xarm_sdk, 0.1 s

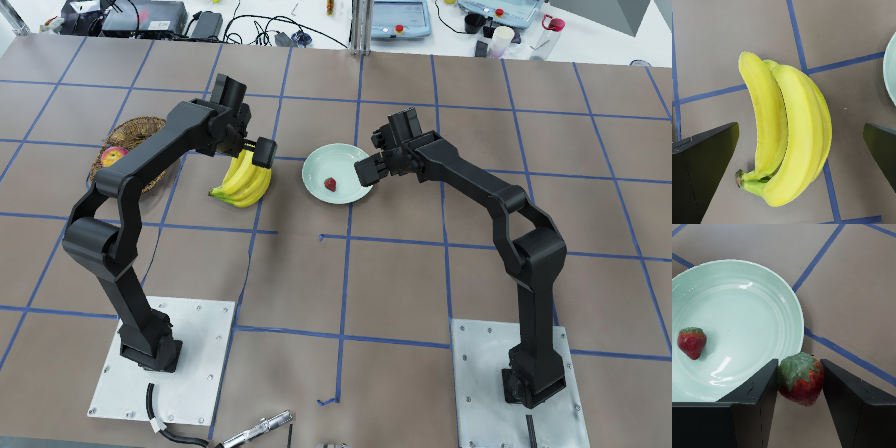R 492 -68 98, 54 34 -77, 53 -85 0, 26. L 450 266 157, 48 0 -87, -19 -98 -10, 86. Camera -101 3 853, 47 3 -88, 8 -100 1
right.set_servo_cartesian([491.6, -67.7, 98.0, 179.7, -39.5, 32.4])
right.set_gripper_position(255)
left.set_servo_cartesian([450.4, 265.9, 156.9, -173.2, -28.2, -14.0])
left.set_gripper_position(850)

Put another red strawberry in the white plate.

right.set_servo_cartesian([496.6, -57.2, 87.7, 179.8, -40.1, 32.8])
right.set_gripper_position(188)
left.set_servo_cartesian([450.4, 265.9, 156.9, -173.2, -28.3, -14.0])
left.set_gripper_position(846)
